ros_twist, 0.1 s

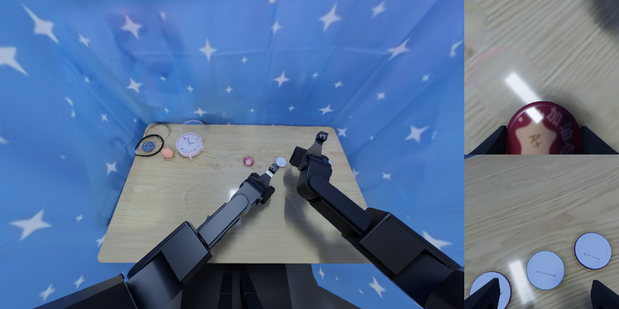R 501 -266 106, 64 -30 -71, -42 -91 0, 62. L 412 -105 19, 39 -39 -83, -71 -71 0, 50. Base. Camera 218 27 613, 50 -1 -87, -1 -100 1

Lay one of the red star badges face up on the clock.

right_twist: {linear: {x: 0.000, y: 0.000, z: 0.000}, angular: {x: 0.00, y: 0.00, z: 0.00}}
right_gripper: {position: 0.063}
left_twist: {linear: {x: 0.044, y: 0.112, z: 0.059}, angular: {x: -0.06, y: 0.09, z: 0.28}}
left_gripper: {position: 0.008}
cmd_vel: {linear: {x: 0.000, y: 0.000}, angular: {z: 0.00}}
